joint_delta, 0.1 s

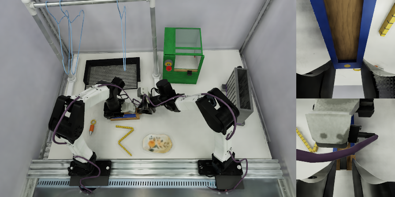R joints 39 111 57 20 -48 -27, 285 72 75, -5 93 -36, 100 5 -1, 26. L joints -22 100 63 -54 -2 66, 275 233 43, -1 2 -100, -100 -2 1, 44. Camera -174 -13 980, 50 4 -87, 0 -100 -4

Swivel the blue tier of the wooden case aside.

R504505500498510502501 L500500500500500500456
